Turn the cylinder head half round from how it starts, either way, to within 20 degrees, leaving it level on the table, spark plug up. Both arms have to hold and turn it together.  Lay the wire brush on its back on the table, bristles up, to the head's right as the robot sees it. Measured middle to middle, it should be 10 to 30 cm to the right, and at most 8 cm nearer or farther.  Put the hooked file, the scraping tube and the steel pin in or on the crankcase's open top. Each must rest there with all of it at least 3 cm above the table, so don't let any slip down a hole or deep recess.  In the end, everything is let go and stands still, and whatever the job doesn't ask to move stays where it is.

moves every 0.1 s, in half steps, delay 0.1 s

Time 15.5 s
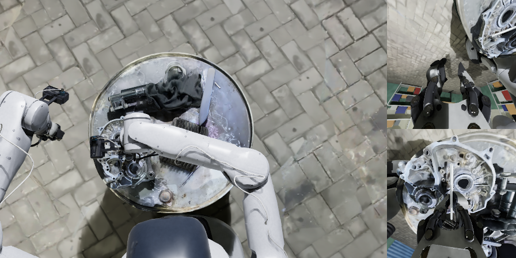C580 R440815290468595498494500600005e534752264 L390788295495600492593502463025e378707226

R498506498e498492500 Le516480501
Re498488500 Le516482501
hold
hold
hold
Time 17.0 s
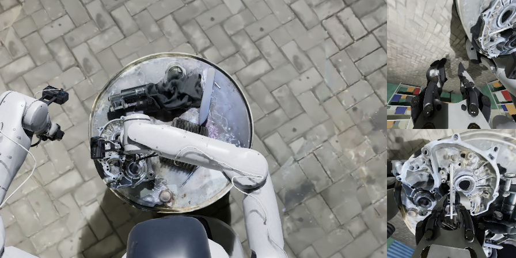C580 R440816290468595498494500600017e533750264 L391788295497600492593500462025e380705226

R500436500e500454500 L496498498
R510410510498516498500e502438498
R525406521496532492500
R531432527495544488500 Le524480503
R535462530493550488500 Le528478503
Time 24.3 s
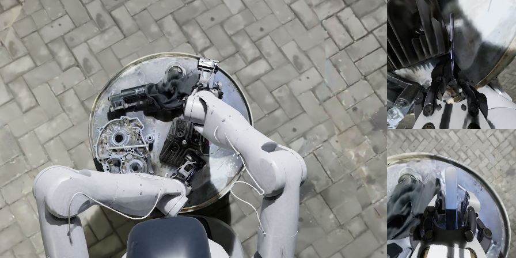C580 R512824344511582556598501478059e547725261 L490833261520595525576501435003e422717252

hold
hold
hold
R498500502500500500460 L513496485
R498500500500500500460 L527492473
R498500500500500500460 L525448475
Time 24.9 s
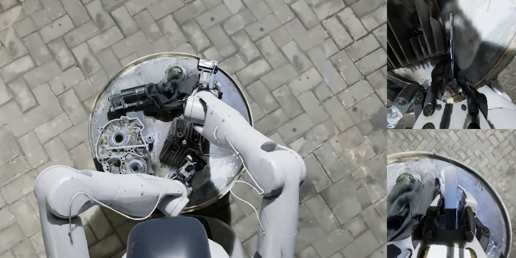C580 R512823344512582556598501478032e547725261 L492832259519595525577502436003e421714250

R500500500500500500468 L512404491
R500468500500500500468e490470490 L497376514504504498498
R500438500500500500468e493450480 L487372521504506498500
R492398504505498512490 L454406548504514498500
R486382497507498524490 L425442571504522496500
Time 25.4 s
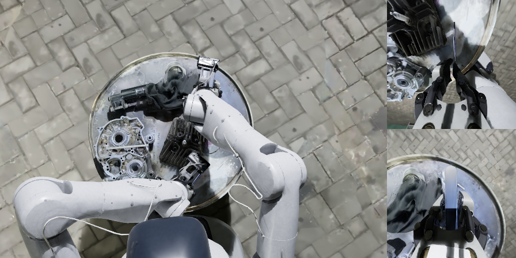C580 R511813343508582556598504480032e547720258 L490807261522595522571500429000e414702243

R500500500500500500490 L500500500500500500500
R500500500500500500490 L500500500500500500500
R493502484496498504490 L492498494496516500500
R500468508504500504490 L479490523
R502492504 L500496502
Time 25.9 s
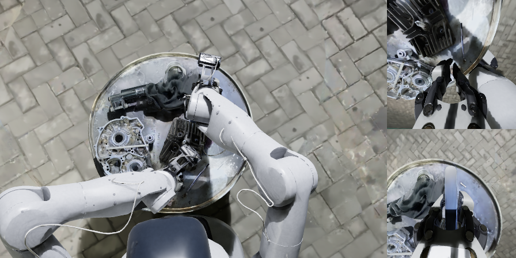C580 R510808343504582557598509480032e550715256 L485806264523595521567500426000e409700239

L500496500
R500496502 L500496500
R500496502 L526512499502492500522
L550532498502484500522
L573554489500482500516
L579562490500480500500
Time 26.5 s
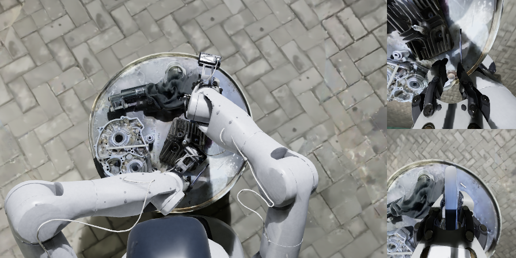C580 R510808343504582557598509480032e550715256 L493812265520595525575502434021e416704244

L557568489498488500500
L528568493
L506556496
L500542498
L500520500
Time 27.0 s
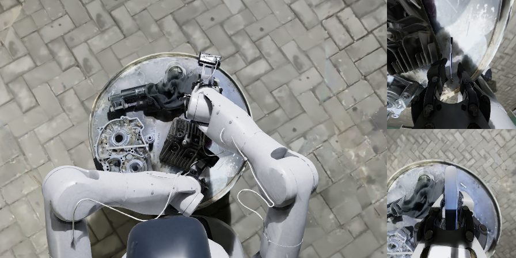C580 R510808343504582557598509480031e550715256 L500826263518595526579501438022e427715251

L500506500
hold
hold
L502506500
L502510500
L500514500
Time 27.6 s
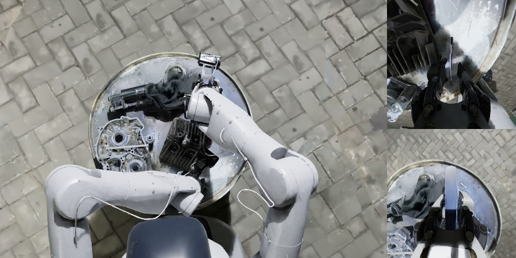C580 R510808343504582557598509480031e550715256 L500828263518595526579501438022e428716252

L500510500e516492495
L502510498e518490495
L500508504
L500510502
L500512500
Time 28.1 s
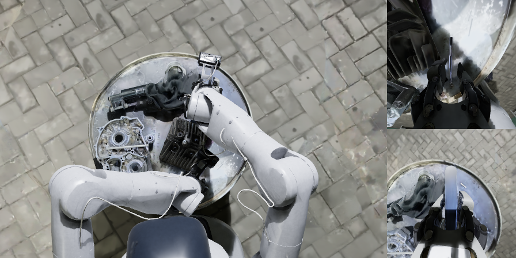C580 R510808343504582557598509480031e550715256 L501830263518595526579501438022e431716252

L500514498500502500500
L500510500
L498508500e510496496
L500508500e512496497
L498508502
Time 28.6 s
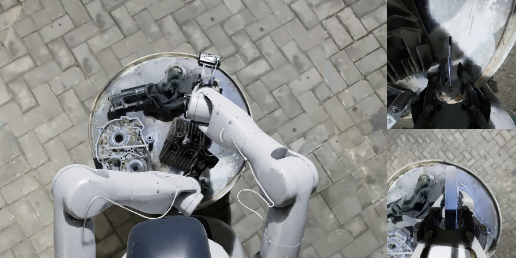C580 R510808343504582557598509480031e550715256 L501833263519595525578501438022e432717252

L500508502
L500500500
L500500500
hold
hold
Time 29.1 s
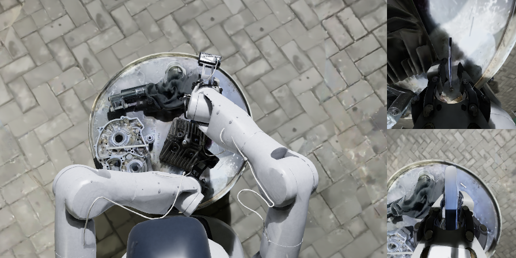C580 R510808343504582557598509480031e550715256 L501833263519595526578501438022e433717252

hold
L500500500500500500478
L500500500500500500478
L500498500500500500491
hold
hold
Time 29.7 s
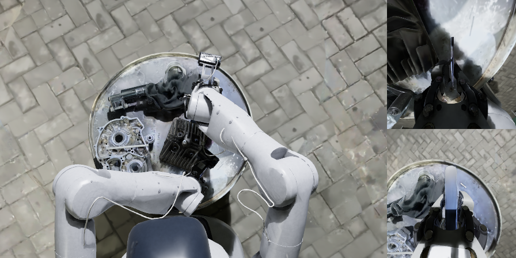C580 R510808343504582557598509480031e552714255 L501833263519595525578501438005e432715251

hold
R498474498502500506490 L500468500
R496450498502500510490 L500436500
R484450493505498530490 L500398506
R473464487508496548490 L496378508
R477478481506498552490 L466392532504512498496
